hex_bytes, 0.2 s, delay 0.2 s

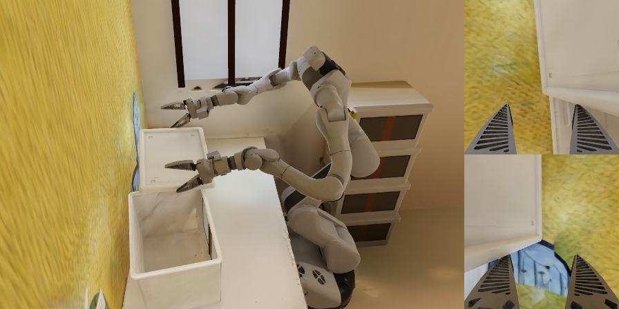R -324 1002 1785, -94 26 -23, -25 -97 -7, 118. L -240 1018 1315, -96 29 -4, 29 96 0, 119. Camera 1377, 0 56 83, 100 0 0

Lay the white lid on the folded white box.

6A57A47AD7F67CF80F03195282A85A7FC8307F304A
